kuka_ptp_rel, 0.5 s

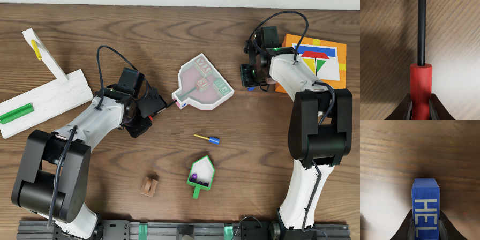R joints 5 125 88 -37 -1 -3, 471 -209 22, 26 4 -97, 14 -99 0, 18. L joints -16 101 57 -36 8 36, 313 134 33, 13 -17 -98, -80 -60 0, 16. Camera 27 30 892, 33 -1 -95, 1 -100 2

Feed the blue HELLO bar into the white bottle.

R: GRIP(0.0)
L: PTP_REL {A1 -2.32, A2 3.60, A3 4.53, A4 -0.56, A5 -0.51, A6 -2.83}
L: GRIP(0.0)
